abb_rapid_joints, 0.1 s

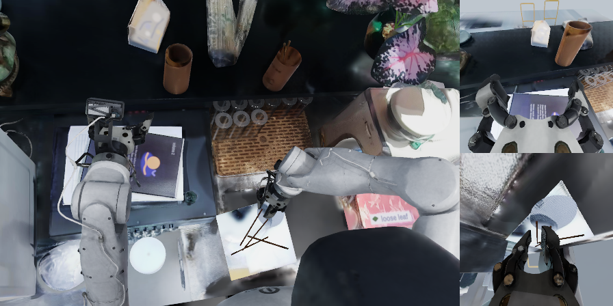R joints 26 -69 -62 -93 116 37 12, 344 -152 31, -20 17 -97, -64 -76 0, 19. L joints 72 -84 -92 -116 76 -5 -52, 561 236 295, 95 -16 -27, -16 -99 2, 120. Camera 163 188 1072, 33 -23 -92, -13 -97 20
T_ROB_R: MoveAbsJ [25.5,-68.6,-62.0,-93.2,115.7,37.3,12.4], vmax, fine, tool0;
T_ROB_R: g_MoveTo 19.0;
T_ROB_L: MoveAbsJ [71.8,-83.8,-92.1,-116.5,75.8,-5.5,-52.5], vmax, fine, tool0;
T_ROB_L: g_MoveTo 120.2;

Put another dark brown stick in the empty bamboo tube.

T_ROB_R: MoveAbsJ [22.8,-69.4,-62.1,-91.2,115.1,36.1,12.5], vmax, fine, tool0;
T_ROB_R: g_MoveTo 20.3;
